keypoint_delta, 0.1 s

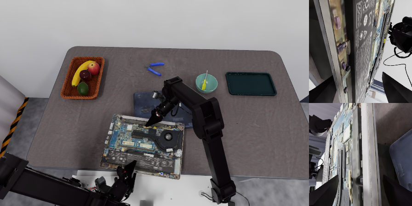R -33 754 313, -71 41 -57, 10 86 50, 57. L -85 740 120, 44 40 80, 4 -90 43, 56. Camera 849, -1 87 49, 100 1 0

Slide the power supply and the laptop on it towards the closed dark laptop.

R500501499501498496502505500 L501505496507515496500518483
